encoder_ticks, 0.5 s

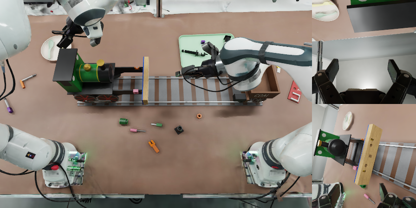R joints 37 -16 10 -148 93 151 -43, 326 -88 293, 10 79 -60, 27 -61 -75, 71. L joints -22 1 -14 -110 40 79 55, 456 436 394, -2 77 -64, -100 4 8, 85. Camera -92 21 1039, 35 1 -94, 0 -100 -1
2470,1860,2167,365,3102,3768,1558,71,1794,2063,1888,801,2501,2941,2676,85

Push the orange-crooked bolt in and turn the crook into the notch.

2470,1860,2167,365,3102,3768,1558,70,1971,1909,1972,792,2287,2993,2280,86
